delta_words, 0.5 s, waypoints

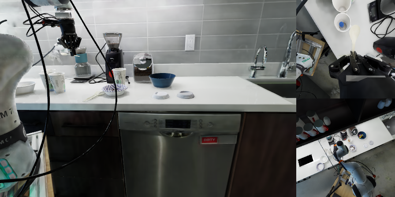R -415 67 931, 2 100 2, 48 -3 88, 10. Camera 297, -1 34 94, 100 3 0

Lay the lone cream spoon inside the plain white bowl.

R left 173 up 26 away 32 tipnear 1 ccw 39 tipright 2 close 10
